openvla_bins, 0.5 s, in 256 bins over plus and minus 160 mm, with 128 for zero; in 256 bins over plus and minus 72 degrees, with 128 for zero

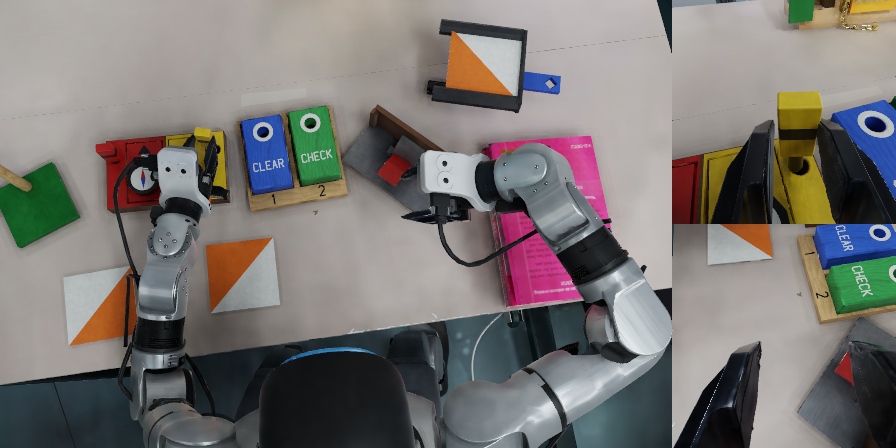R 93 -34 807, -76 11 64, 2 -98 20, 47. L -185 -117 888, 13 -87 48, 99 12 -4, 22. Camera 921, 0 -23 -97

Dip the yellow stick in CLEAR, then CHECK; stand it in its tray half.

128 128 128 128 128 128 147 129 130 137 128 128 128 24
